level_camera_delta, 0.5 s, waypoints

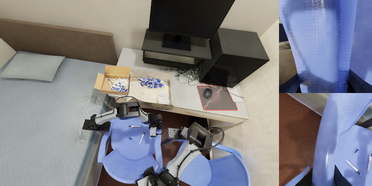R 41 889 -102, -55 83 -3, -35 -20 92, 17. L 195 1091 232, 54 81 -24, -82 57 8, 56. Camera 1210, 2 87 48, 100 -2 0

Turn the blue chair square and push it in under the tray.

R498496530503504501483 L505496522502499500460
